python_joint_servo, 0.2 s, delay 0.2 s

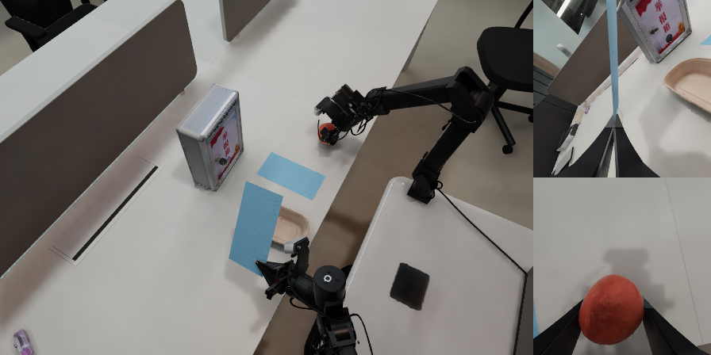R joints -4 87 47 -21 1 3, 346 -328 41, 45 -5 -89, -11 -99 0, 69. L joints -47 37 14 7 -46 32, 256 215 170, 97 1 -22, -15 -73 -66, 2. Camera 104 419 956, 30 -44 -85, -83 -56 0
right.servo_j([-0.061, 1.526, 0.819, -0.366, 0.011, 0.047])
right.gripper.move(0.069)
left.servo_j([-0.813, 0.650, 0.245, 0.120, -0.797, 0.556])
left.gripper.move(0.002)

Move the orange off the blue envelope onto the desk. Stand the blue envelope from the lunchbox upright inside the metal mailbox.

right.servo_j([-0.062, 1.488, 0.820, -0.401, 0.006, 0.049])
right.gripper.move(0.088)
left.servo_j([-0.158, 0.476, 0.169, 0.184, 0.048, 0.278])
left.gripper.move(0.000)
